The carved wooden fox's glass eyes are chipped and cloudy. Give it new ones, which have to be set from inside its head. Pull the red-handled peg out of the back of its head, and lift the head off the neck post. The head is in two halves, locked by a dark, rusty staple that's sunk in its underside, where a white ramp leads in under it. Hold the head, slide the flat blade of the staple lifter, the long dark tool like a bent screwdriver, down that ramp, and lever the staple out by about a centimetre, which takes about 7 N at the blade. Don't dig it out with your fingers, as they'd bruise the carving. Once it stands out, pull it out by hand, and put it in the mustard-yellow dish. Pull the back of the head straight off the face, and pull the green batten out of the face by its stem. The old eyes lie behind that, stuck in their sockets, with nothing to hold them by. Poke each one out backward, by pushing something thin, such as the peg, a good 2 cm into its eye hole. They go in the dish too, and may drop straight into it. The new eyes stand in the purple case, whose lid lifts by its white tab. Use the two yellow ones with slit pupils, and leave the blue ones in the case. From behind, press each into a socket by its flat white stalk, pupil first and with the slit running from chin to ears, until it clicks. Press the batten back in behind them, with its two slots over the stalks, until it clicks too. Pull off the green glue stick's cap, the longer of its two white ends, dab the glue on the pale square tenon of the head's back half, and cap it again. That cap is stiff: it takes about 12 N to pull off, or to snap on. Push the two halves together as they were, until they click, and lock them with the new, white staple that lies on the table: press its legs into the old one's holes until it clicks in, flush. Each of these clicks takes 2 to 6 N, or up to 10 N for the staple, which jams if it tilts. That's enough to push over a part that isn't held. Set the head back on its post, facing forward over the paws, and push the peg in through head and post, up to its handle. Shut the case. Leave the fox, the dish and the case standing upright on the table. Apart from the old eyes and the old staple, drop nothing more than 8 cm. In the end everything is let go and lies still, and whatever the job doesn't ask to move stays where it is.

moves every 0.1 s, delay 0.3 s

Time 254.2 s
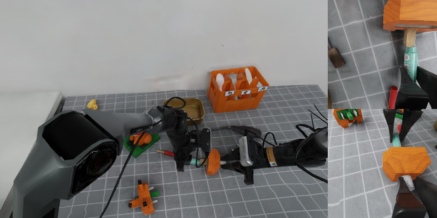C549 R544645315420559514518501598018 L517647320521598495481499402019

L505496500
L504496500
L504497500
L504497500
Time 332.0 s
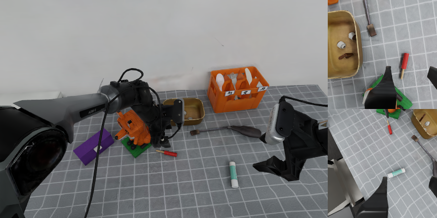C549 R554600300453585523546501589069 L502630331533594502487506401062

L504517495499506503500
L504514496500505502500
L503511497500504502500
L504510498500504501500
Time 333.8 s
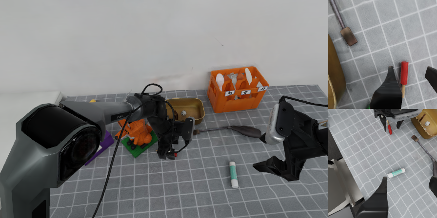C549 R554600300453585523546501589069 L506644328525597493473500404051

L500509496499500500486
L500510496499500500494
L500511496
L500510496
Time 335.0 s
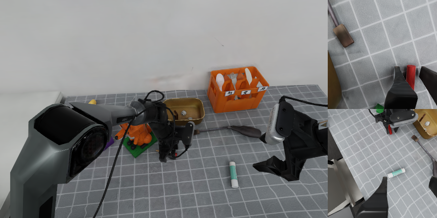C549 R554600300453585523546501589069 L506650328525597494472501404026

L500500499500500500489
L500500499500500500489
hold
hold
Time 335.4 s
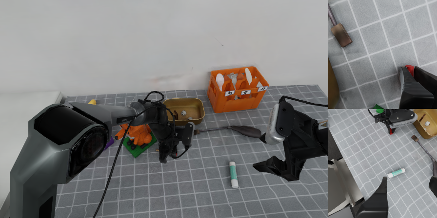C549 R554600300453585523546501589069 L506650328525597494473501404012

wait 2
L499490499
L499480499
L500464508501495501490
L501452516503490501490
L503455526504484501490
L503464530505480501490
L502471530505478500490
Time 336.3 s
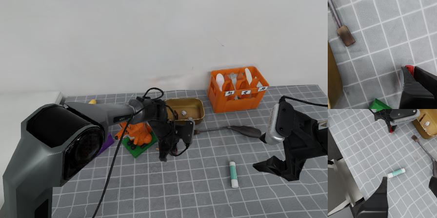C549 R554600300453585523546501589069 L506645328525597495476501403012

L501473529504477500490
L498472528504477500490
L496471527504477500490
L490475528504477501490
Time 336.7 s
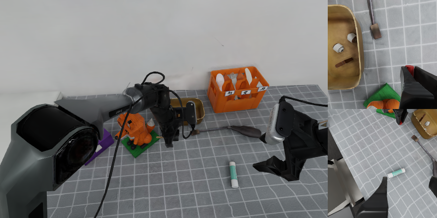C549 R554600300453585523546501589069 L508635337524597504497505400012

L486477530504476501490
L481479532504476501490
L478482532504476501490
L482488525503483501490
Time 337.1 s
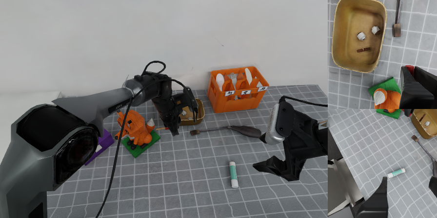C549 R554600300453585523546501589069 L508628344521597513522509403012

L483490522503485502490
L484490521503486502490
L483490521503485501490
L486491517503489501490
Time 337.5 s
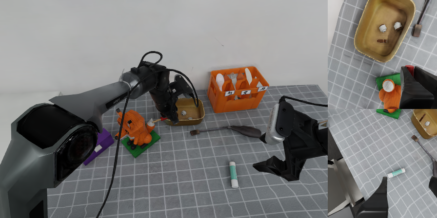C549 R554600300453585523546501589069 L504624352516596521542512410012

L486495513503491501490
L487498510503492501490
L486500510503492501490
L487500510503492500490
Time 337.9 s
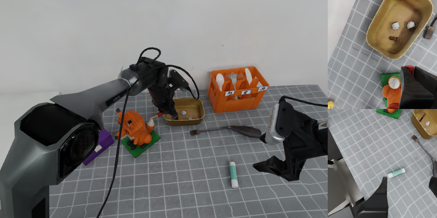C549 R554600300453585523546501589069 L501623356512596524553514416012

L487499511504493500490
L488498512504493500490
L489496511504494500490
L491495510504495499490
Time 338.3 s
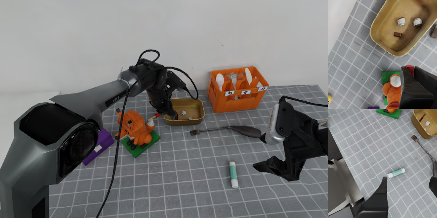C549 R554600300453585523546501589069 L499625357510596525559515420012

L493494509504497500490
L494493509503498500490
L495492508503498500490
L496491508503498499490
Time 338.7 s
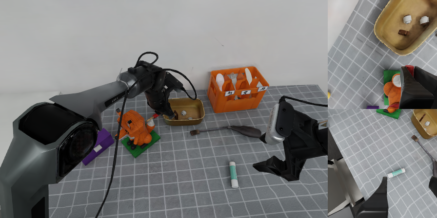C549 R554600300453585523546501589069 L497626358508596526562516423012

L496491508503498499490
L497492507503499499490
L498493506
L500494504
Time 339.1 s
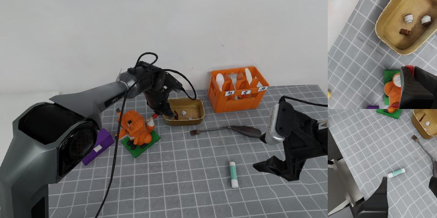C549 R554600300453585523546501589069 L496626358508596527563516424012

L501497502
hold
hold
hold
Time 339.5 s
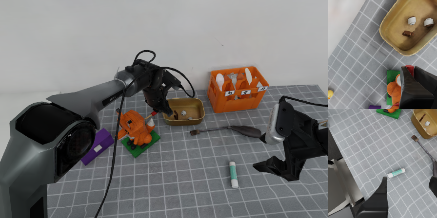C549 R554600300453585523546501589069 L496625360508595529564517425012

L498500499500500501490
L496500498499499502490
L495501497
L494501496498499502490
L492501493
L491503491
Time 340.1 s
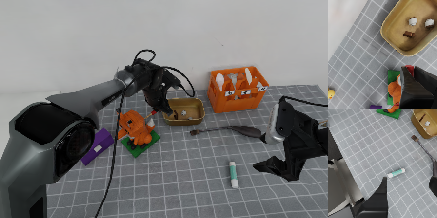C549 R554600300453585523546501589069 L495624360507595530564519425012

L491504491
L491505491
L491505491
L492504492
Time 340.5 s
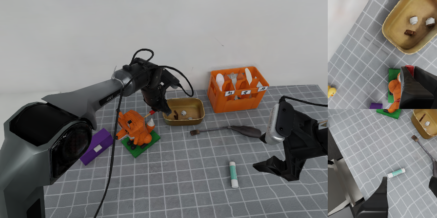C549 R554600300453585523546501589069 L494623360507595530564519426012

L494504494
L494505494
L494505494498500502490
L494505494498500502490
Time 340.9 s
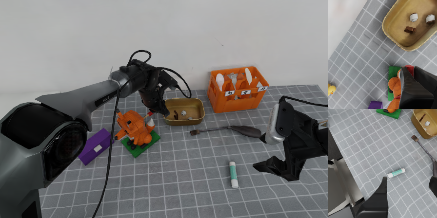C549 R554600300453585523546501589069 L493623358507595531564519426012

L494506494497500502490
L494506494497500502490
L495505495497500502490
L495505496498500502490
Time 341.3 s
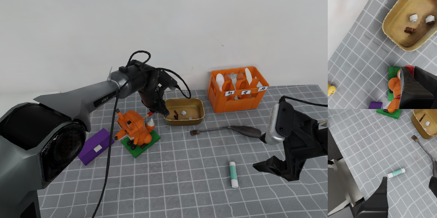C549 R554600300453585523546501589069 L493623358508595531564519426012

L496505496
L496504496
L497504497
L498503498
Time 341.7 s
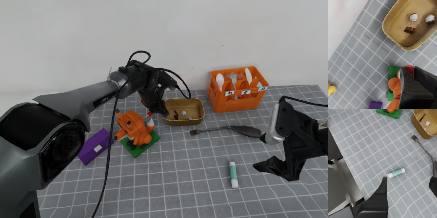C549 R554600300453585523546501589069 L492623358508595531564519426012

L498503498
L498503498
L498502499
L499501499
L504497503
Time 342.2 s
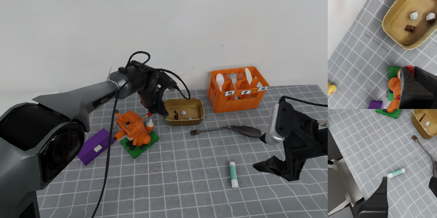C549 R554600300453585523546501589069 L492623358507595531564519426012

L509495507503501497490
L508495507503501497490
L507495505504500496490
L505495503505500495490
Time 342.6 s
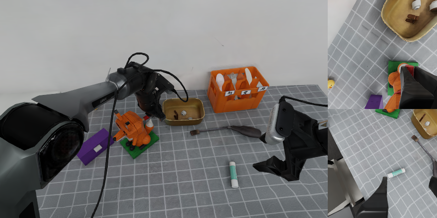C549 R554600300453585523546501589069 L489625355503596526564518425012

L503495500505500495490
L501494499505500494490
L499495497503500495490
L497496496502499496490
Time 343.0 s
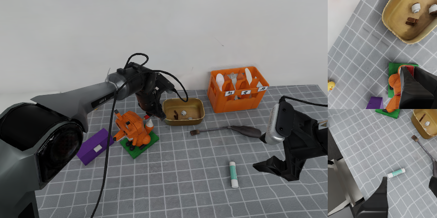C549 R554600300453585523546501589069 L489625356505596529564519426012

L498497496
L497497496
L496497495502500498490
L497497496
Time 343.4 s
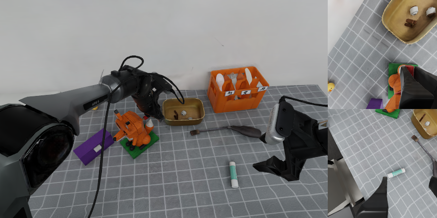C549 R554600300453585523546501589069 L489624355509594532564519426012

L499497498
L501497499
L501498500
L501497500
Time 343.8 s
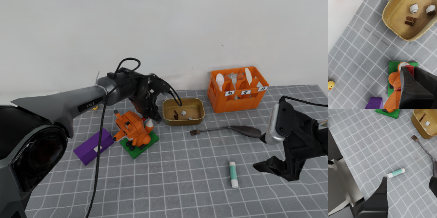C549 R554600300453585523546501589069 L487624354510594533564519426012

L501497500
L501498500
L501498500
hold
hold
